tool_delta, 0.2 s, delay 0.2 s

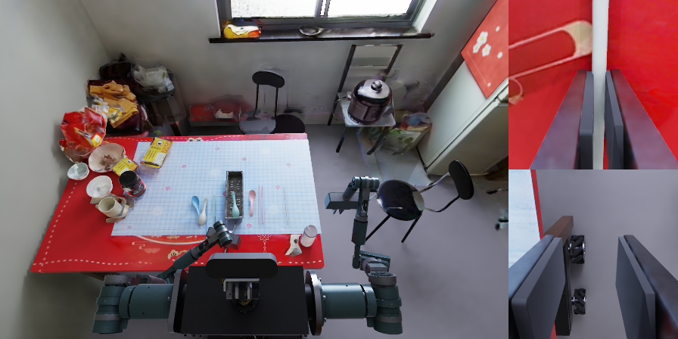R 372 1196 518, -2 100 1, 100 2 0, 23. L -167 1308 385, 0 100 -1, 95 0 -30, 5. Camera 1320, -2 84 54, 100 2 0

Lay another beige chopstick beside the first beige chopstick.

R500500500500500500499 L485500494500500500498
